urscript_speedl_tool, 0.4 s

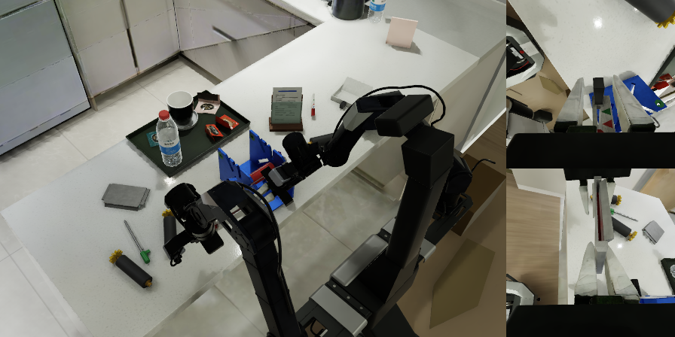R -8 1003 748, -82 37 -45, -57 -35 75, 11. L -122 1039 679, -2 91 42, -57 -36 74, 36. Camera 1148, 0 75 66, 100 0 0

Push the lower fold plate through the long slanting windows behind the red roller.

speedl(in_tool([0.000, 0.000, 0.000, 0.00, 0.00, 0.00]), a=5) # right
rq_move(255) # right
speedl(in_tool([0.000, -0.001, 0.011, 0.00, 0.00, 0.00]), a=5) # left
rq_move(161) # left
